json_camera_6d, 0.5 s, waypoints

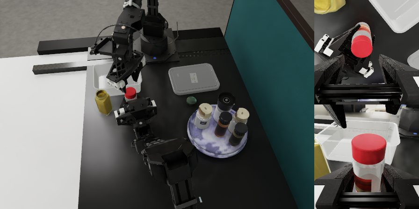R -102 -23 958, -32 -70 64, 95 -27 19, 39. L -99 -71 879, 0 58 81, 55 -68 49, 58. Camera 815, 0 -59 -81
{"right": {"position": [-0.102, -0.023, 0.958], "rotation": [-0.041, -0.664, -0.747, 0.945, -0.268, 0.186], "gripper": 0.039}, "left": {"position": [-0.099, -0.071, 0.879], "rotation": [-0.835, -0.448, 0.320, 0.551, -0.679, 0.486], "gripper": 0.058}}

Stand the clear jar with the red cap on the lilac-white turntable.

{"right": {"position": [-0.102, -0.021, 0.959], "rotation": [-0.041, -0.671, -0.741, 0.945, -0.266, 0.189], "gripper": 0.029}, "left": {"position": [-0.100, -0.074, 0.877], "rotation": [-0.920, -0.320, 0.227, 0.392, -0.741, 0.545], "gripper": 0.059}}
